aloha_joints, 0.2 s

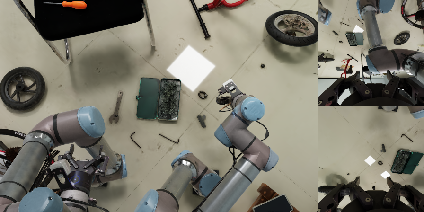R joints 53 -119 119 -106 -76 -42, 403 -361 319, 37 3 -93, -12 99 -2, 88. L joints -73 -114 62 15 -82 -165, 130 166 624, 80 10 -59, -5 99 11, 88. Camera 113 -105 1439, 20 6 -98, 8 -100 -4
[-1.272, -1.992, 1.086, 0.264, -1.436, -2.888, 1.00, 0.922, -2.079, 2.069, -1.843, -1.327, -0.724, 1.00]

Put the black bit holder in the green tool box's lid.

[-1.272, -1.992, 1.086, 0.264, -1.436, -2.888, 1.00, 1.060, -1.918, 2.219, -2.046, -1.418, -0.734, 1.00]
